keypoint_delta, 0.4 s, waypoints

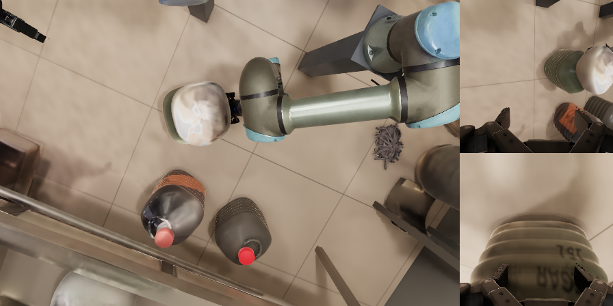R 25 1383 -98, -56 83 -8, 18 2 -98, 88. L -523 894 150, 29 89 -34, 83 -42 -38, 87. Camera 1531, 4 97 -22, 100 -5 0

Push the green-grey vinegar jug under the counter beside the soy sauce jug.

R481491499496499497495496497 L500500500504498498496502502
